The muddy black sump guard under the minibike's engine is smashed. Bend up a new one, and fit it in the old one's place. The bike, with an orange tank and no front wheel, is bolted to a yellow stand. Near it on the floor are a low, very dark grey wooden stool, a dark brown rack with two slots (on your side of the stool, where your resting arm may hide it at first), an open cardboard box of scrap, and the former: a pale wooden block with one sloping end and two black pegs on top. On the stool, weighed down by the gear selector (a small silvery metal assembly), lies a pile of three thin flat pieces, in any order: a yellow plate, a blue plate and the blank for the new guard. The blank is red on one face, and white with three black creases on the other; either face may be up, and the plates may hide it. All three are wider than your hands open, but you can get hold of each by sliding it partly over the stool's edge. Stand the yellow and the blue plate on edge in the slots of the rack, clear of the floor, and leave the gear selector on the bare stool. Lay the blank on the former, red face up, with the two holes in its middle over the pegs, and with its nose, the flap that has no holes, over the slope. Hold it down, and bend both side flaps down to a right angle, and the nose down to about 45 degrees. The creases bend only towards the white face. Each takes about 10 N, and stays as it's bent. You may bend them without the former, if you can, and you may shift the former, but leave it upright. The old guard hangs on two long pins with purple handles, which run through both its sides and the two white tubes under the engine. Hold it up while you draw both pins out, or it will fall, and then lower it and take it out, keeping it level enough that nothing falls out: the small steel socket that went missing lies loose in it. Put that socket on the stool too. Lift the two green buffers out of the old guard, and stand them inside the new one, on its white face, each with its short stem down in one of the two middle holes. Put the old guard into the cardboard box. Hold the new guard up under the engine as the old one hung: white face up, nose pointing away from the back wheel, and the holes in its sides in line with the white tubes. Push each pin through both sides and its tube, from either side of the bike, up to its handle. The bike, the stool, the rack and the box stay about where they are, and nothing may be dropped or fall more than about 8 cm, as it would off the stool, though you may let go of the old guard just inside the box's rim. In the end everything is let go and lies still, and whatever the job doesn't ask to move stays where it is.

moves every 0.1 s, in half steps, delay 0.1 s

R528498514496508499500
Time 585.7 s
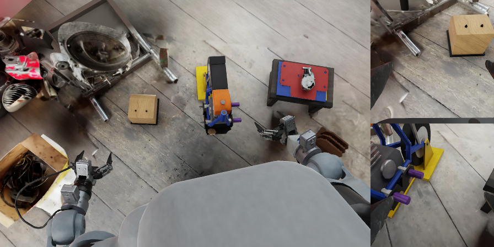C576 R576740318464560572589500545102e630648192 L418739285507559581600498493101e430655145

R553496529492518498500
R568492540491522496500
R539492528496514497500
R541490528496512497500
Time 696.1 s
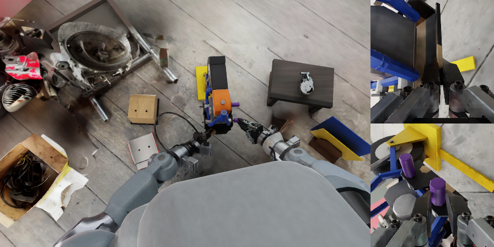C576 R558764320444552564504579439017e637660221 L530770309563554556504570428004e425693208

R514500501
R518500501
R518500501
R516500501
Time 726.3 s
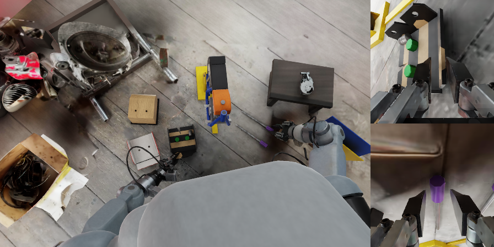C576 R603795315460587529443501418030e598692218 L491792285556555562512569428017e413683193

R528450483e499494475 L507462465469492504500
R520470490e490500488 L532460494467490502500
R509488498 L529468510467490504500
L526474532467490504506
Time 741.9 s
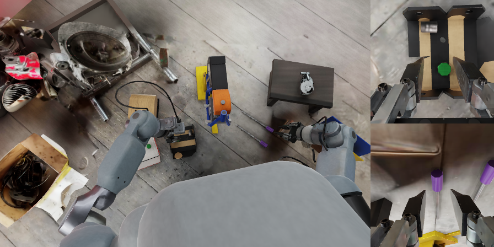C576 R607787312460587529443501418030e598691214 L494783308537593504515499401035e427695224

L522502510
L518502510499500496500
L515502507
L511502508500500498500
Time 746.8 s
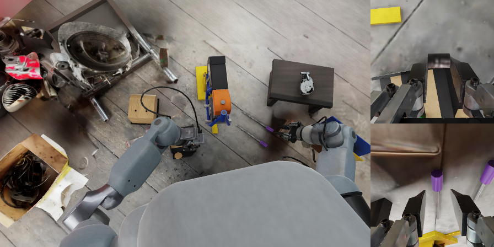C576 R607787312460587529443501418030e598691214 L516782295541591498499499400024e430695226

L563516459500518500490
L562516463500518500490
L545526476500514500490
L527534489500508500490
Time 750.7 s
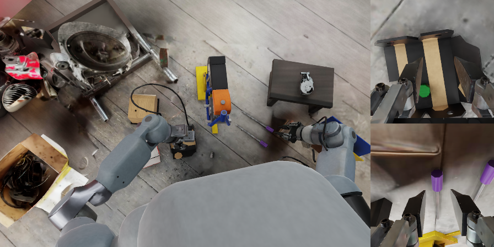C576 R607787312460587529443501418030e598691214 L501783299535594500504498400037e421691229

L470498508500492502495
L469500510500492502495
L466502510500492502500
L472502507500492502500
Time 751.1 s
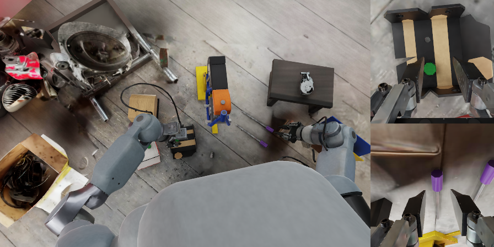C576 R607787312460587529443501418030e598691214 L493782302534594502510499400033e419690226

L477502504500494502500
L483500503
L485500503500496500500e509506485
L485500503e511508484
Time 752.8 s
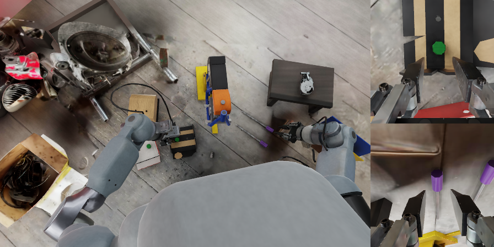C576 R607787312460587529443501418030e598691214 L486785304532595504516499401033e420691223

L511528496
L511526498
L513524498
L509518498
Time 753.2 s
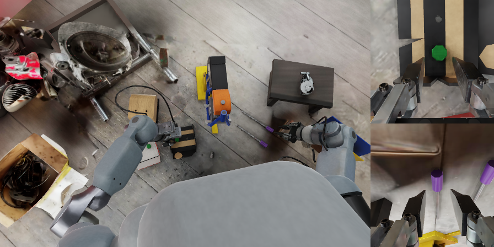C576 R607787312460587529443501418030e598691214 L488790304532595504516499401033e423692224

L506514499e521510498
L508514502e521510498
L513514498
L506516499
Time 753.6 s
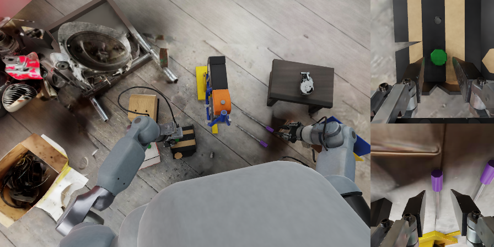C576 R607787312460587529443501418030e598691214 L489793304532595504516499401033e426694224

L506512499
L504508499
L504502501
L504500501
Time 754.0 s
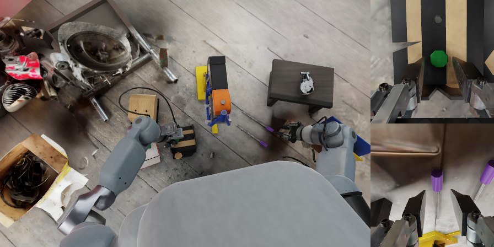C576 R607787312460587529443501418030e598691214 L490795304532595504516499401033e427694224

L504500501
L504500501
L504500501
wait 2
L502500500500500500467
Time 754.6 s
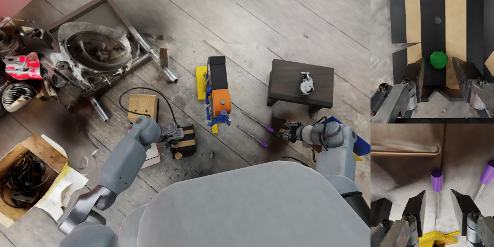C576 R607787312460587529443501418030e598691214 L490795304532595504516499401033e427694224

L502500500500500500467
L500500500500500500478
L500500500500500500481
L500500500500500500481
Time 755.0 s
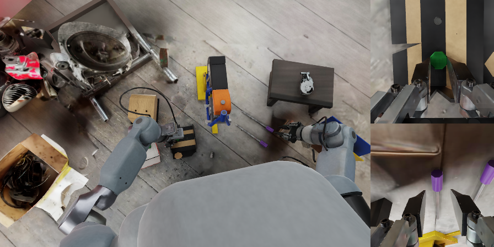C576 R607787312460587529443501418030e598691214 L490795304532595504516499401019e426694224

L500500500500500500481
L500470500
L500440500
L472430497502498500490
L447436490502496500490
L426460481500492500490
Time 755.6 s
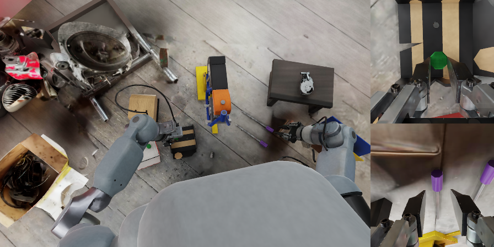C576 R607787312460587529443501418030e598691214 L485784303531595504517499401019e421692221

L430476482500492500490
L429486480500494500490e472484456
L429488480500494500490e476484457
L425492479500492500490
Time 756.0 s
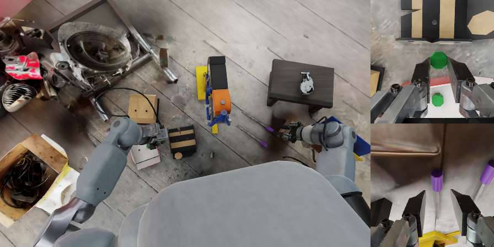C576 R607787312460587529443501418030e598691214 L473780300532595505521499402019e414688214

L425496479500492500490
L424502481500494502490
L427506480500494502490
L430508482500492500490
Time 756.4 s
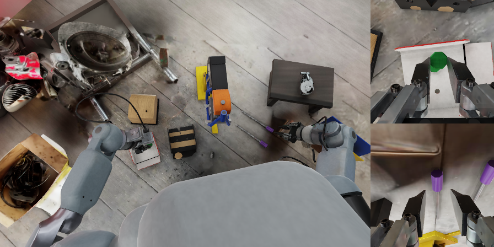C576 R607787312460587529443501418030e598691214 L459779296531595507525499403019e409684208

L452506485
L460506488
L465506489500498500490
L459508490
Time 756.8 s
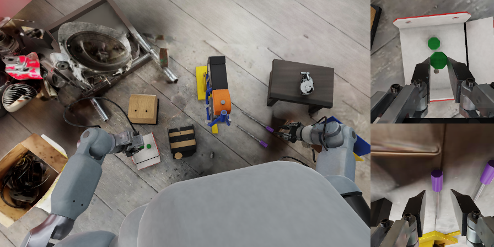C576 R607787312460587529443501418030e598691214 L450781294532595508528499404019e406681204

L469506490500496500490
L473504493
L477504491
L481504494500498502490
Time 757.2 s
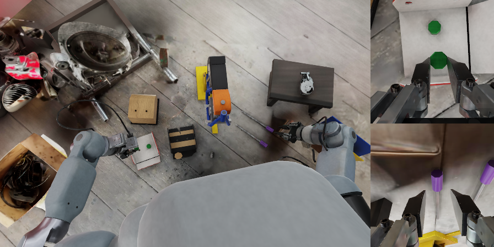C576 R607787312460587529443501418030e598691214 L444782292531595508529499404019e404679202

L483504495
L481502494498496500490
L481502494
L485502495
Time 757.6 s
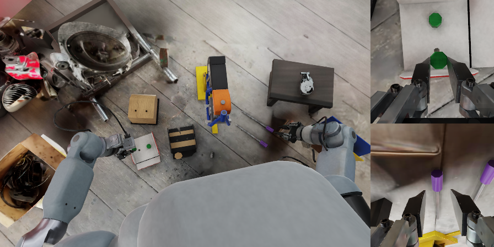C576 R607787312460587529443501418030e598691214 L442782292531595508531498405019e403679202

L493502497
L496500497
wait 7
L509518504
L517530505
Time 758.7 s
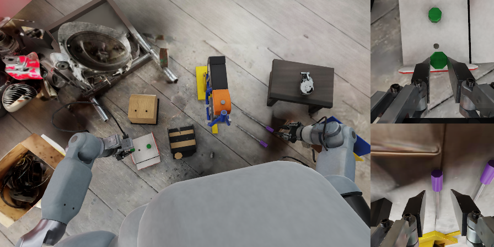C576 R607787312460587529443501418030e598691214 L441783291531595508531498405019e404679202

L524530505
L517526505
L513522507
L511520504
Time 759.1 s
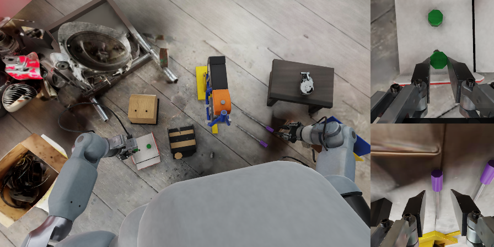C576 R607787312460587529443501418030e598691214 L444788292531595508531498405019e406681203

L509516504
L509514504
L507510505
L506510503
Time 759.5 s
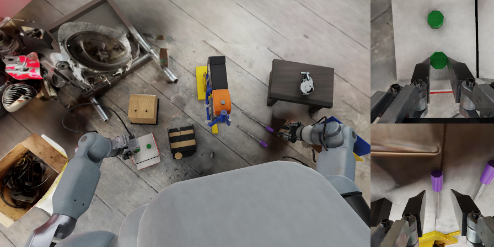C576 R607787312460587529443501418030e598691214 L445791292531595508531498405019e408683204

L504512503
L504514503
L504508503
L504502503
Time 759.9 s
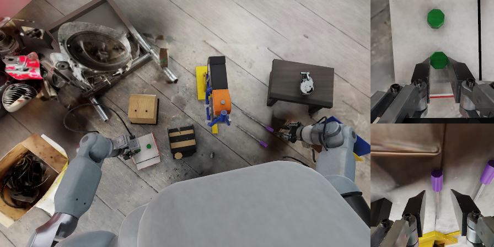C576 R607787312460587529443501418030e598691214 L445793292531595508532498405019e409684205

L504500503
L504500503
L504500503
L504500503
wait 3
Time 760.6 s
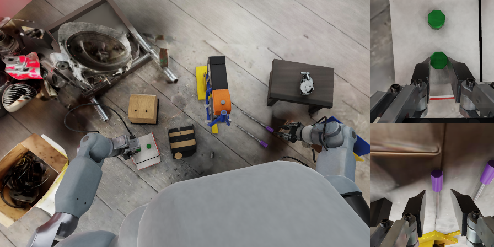C576 R607787312460587529443501418030e598691214 L446793293531595508531498405019e409684205

hold
L502502500
L502504500
L502506500
L500506500
L498506500
L498506500
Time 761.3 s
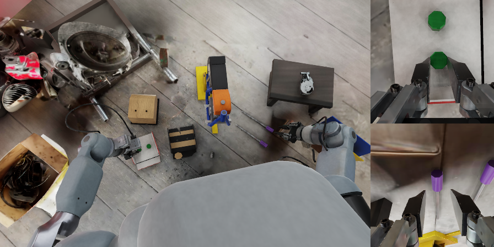C576 R607787312460587529443501418030e598691214 L446794293531595508531498405019e409684205

L500506500500500500514
L500502500500500500511
L500500500500500500510
hold
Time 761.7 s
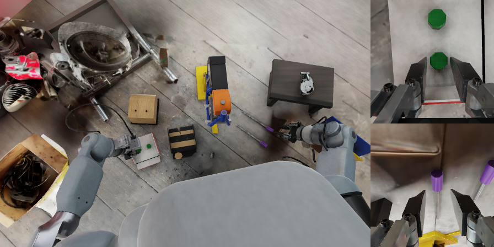C576 R607787312460587529443501418030e598691214 L446795293531595508531498405028e410684206

hold
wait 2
L500480500
L500460500
L498448500
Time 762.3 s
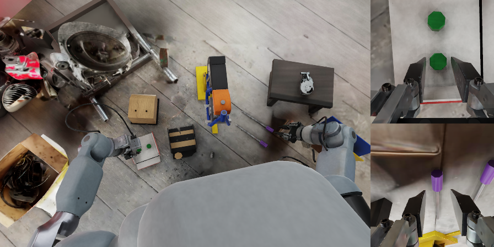C576 R607787312460587529443501418030e598691214 L446793293531595508531498405029e409684205

L498450500
L500470500
L500488500
L499498496
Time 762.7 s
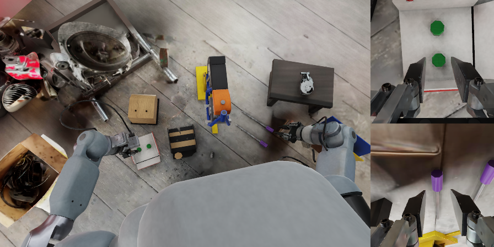C576 R607787312460587529443501418030e598691214 L446785294531595509531499405029e406681203

L497500495
L497500495
L496500497
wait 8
L499488473510502500500
L498474447519502498500
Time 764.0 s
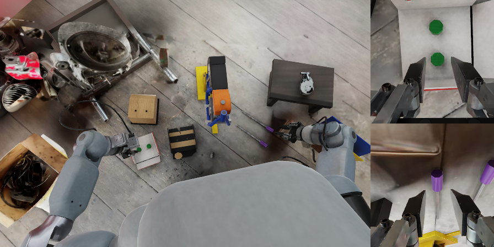C576 R607787312460587529443501418030e598691214 L446784293531595510531500405029e406680201

L501478441515504499500
L503486444519504498500
L504490440527504495500
L500498437517504497500
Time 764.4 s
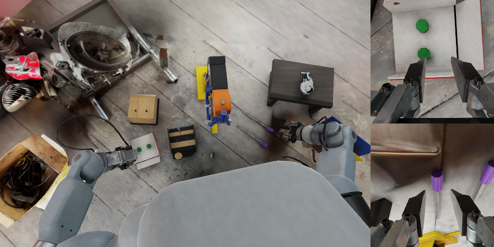C576 R607787312460587529443501418030e598691214 L445780283533592524529514405029e402672187

L504502450519504496495
L503502466531504496495
L499516453529504496495
L500518457529504496500
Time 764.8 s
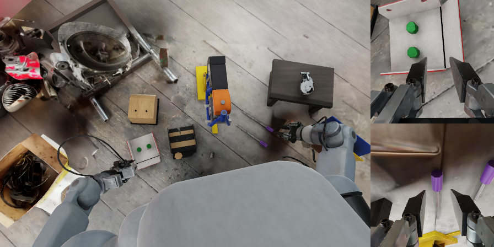C576 R607787312460587529443501418030e598691214 L446780275536584540527531409026e402664175

L497520473531504496500
L503524474529504496500
L500518482517502497500
L501518482513502496500
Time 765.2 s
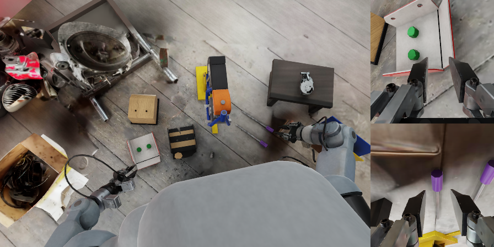C576 R607787312460587529443501418030e598691214 L445784269540573556525550417024e405663169

L503512493521502496500
L504518489519502498500
L502518488519502498500
L501514494521502496500
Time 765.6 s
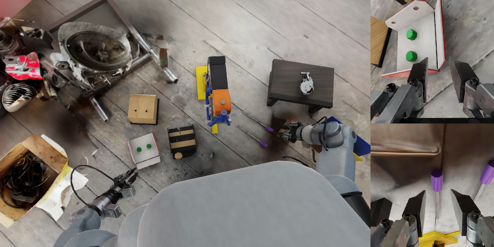C576 R607787312460587529443501418030e598691214 L445785269542564564525560424024e408665168

L502518490519502496500
L499514494511502498500e501514515
L498508498e494504511
L502502500
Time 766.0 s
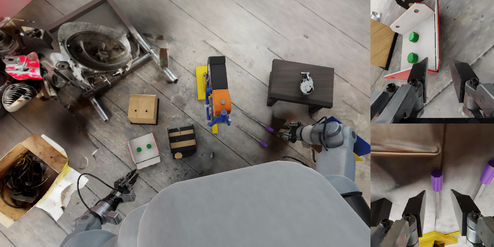C576 R607787312460587529443501418030e598691214 L445787267544556570525568431024e411669169

hold
hold
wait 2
R482502476500504500500 L509510514502500500489
R467504451 L516520523502500500489
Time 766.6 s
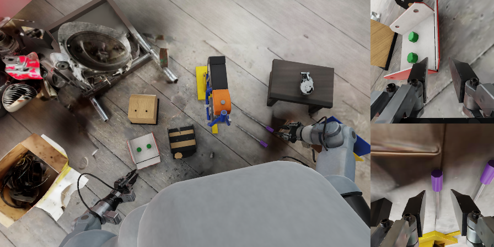C576 R606787312460587529442501418030e597691212 L446788267544556570524568431023e410669170

R465506440498504500500 L517520526500500500492
R475502450 L510516520
R479500461500504500500 L509512518e494510521
R483502464 L509510514e492508521
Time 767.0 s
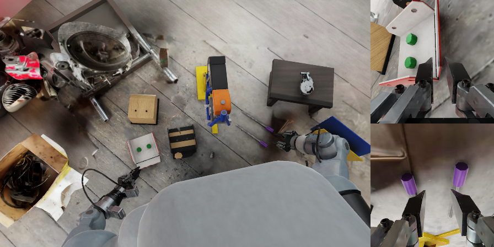C576 R599788301461587530440501420030e591689203 L449792272544556571525568431014e413673173

R485502471 L508508510
R488500477 L505506507
R489500482500502500500e505486476 L503506507
R494502487e510486482 L506504503
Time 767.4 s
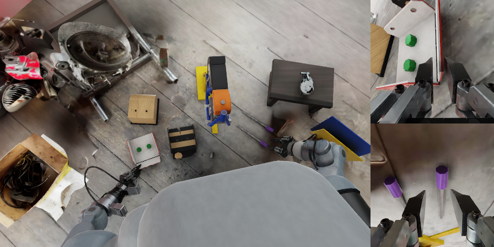C576 R597788297461587531439501421030e589688198 L450793274544556570524568431014e412674175

R498502489 L505506505
L509508508e493504517
L508508512e492506519
L508508510
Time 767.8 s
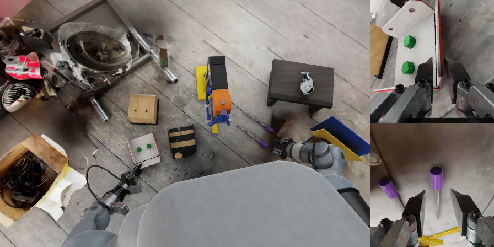C576 R596788296461587531439500421030e590687197 L451794275544556570525568431014e412676177

L503506507
L504502503
hold
L500500500500500500486
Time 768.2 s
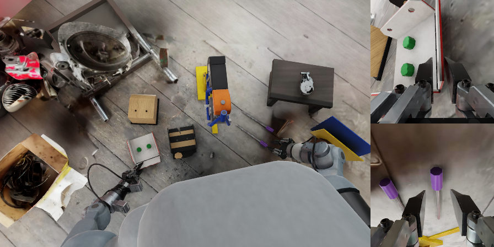C576 R596788296461587531439500421030e590687196 L451795276544556570524568431014e412676178

L500500500500500500486
L502500500500500500492
hold
hold
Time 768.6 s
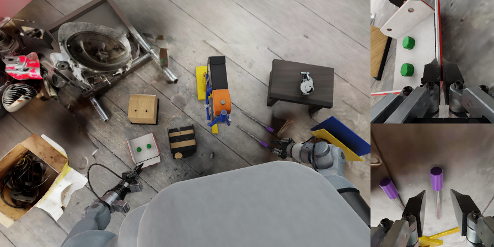C576 R596788296461587530439500421030e590687196 L451795276544556570524568431004e411676178

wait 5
L504470499
L507440497
L506446499
L517446505
L527440505
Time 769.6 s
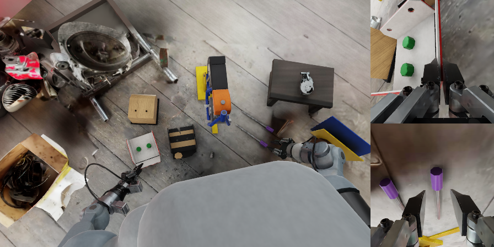C576 R596788296461587530439500421030e590687196 L453787276544556570524568430004e408671175

L523446507502502498496
L542464514503506496496
L557480519500506498496
L562480524502506498496
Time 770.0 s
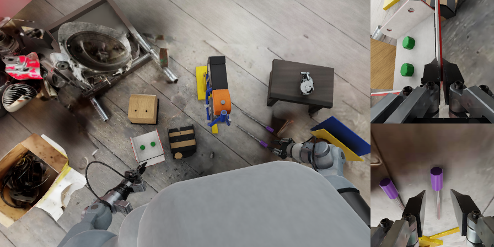C576 R596788296461587530439500421030e590687196 L459780277545557569523567430004e407668172

L568484526502508498496
L568492526502508500496
Re509494498 L570492528502506498496
Re509494498 L570492530502506498496
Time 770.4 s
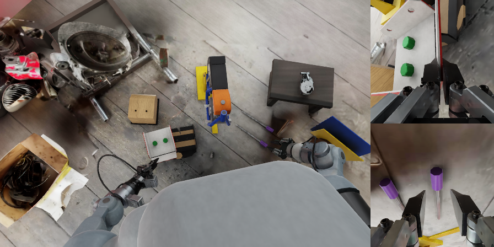C576 R596788296461587531439501421030e590687196 L472779281549557567519568429004e410672174

L569494532502508498496
L567492531502508498496
L565494533500508498496
L566496537500508498496
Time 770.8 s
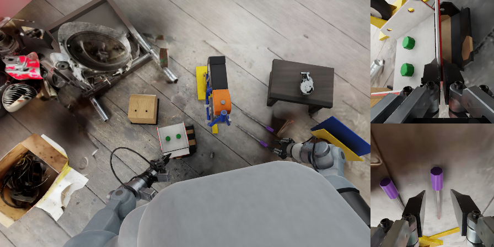C576 R596788296461587531439501421030e591686196 L487779286553557563515567428004e415679178

L562494539502508498496
L559498540502508498496
L559500542502508500496
L557498542502508500496
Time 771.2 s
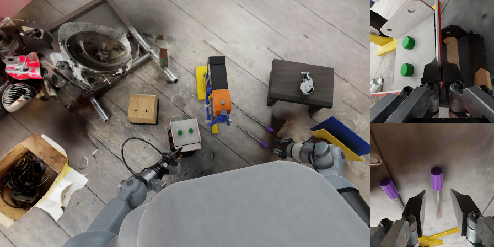C576 R596788296461587531439501421030e591686196 L498779293556556561511568427004e420684183

R497518504 L557498544500508498496
R493534507500496500500 L556500548500510498496
R490538510 L552498545502510498496
R489532512 L555498541502508500496
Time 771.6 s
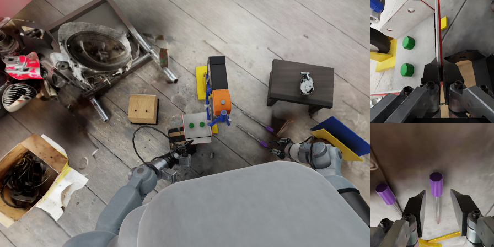C576 R595792296461587530440500420030e591687198 L509779301560556557507568427004e426690191

R487528512 L558500536500506500496
R488522510 L555496533500506498496
R491512506 L544498523
R495504503 L538498514
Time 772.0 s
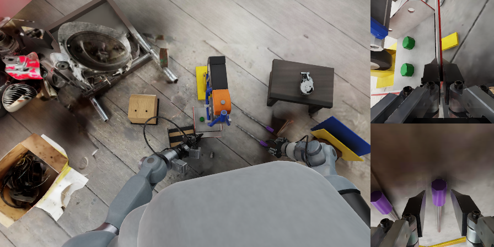C576 R594797298461587530440501420030e591689201 L520779307563556555504568426004e432695198

R497500504 L538498505
R497500504 L529496506
L521498506
Re508496500 L513498505
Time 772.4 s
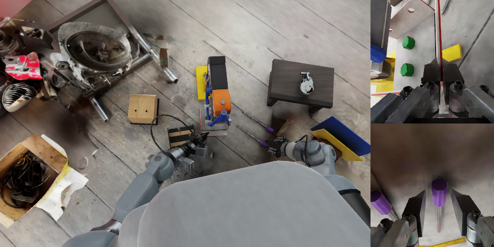C576 R594797298461587530440501420030e591689202 L526779309563556554503568426004e435696201

Re510496500 L509492504e492500509
L506486503e488498508
R503502496 L506482503
R503500496 L506482503
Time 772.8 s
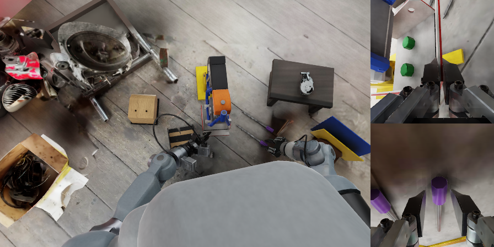C576 R593797299461587530440501420030e591689202 L528778309563556554504568426004e435696202

R503500496 L506484503
R503500496 L504488501
L500496500
L500498498
